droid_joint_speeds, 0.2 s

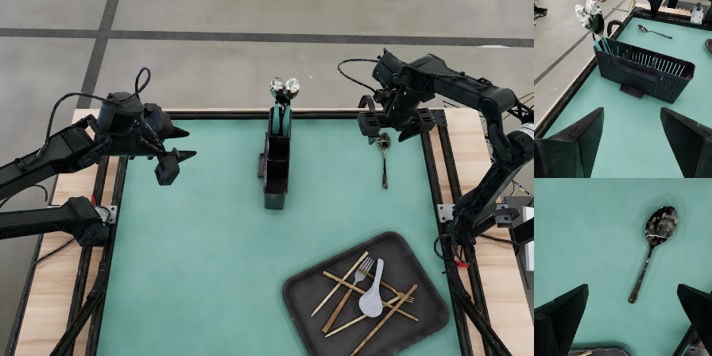R joints -59 99 71 -66 -9 22, 234 -290 102, -13 9 -99, 15 -98 -11, 80. L joints 40 53 41 -26 14 10, 156 206 221, 30 -75 -58, -93 -38 1, 50. Camera -298 21 1016, 42 0 -91, 0 -100 -1

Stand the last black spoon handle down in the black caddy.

[-0.18, 0.34, -0.11, 0.19, 0.12, 0.56, 0.00, 0.00, 0.00, 0.00, 0.00, 0.00, 0.00, 0.37]
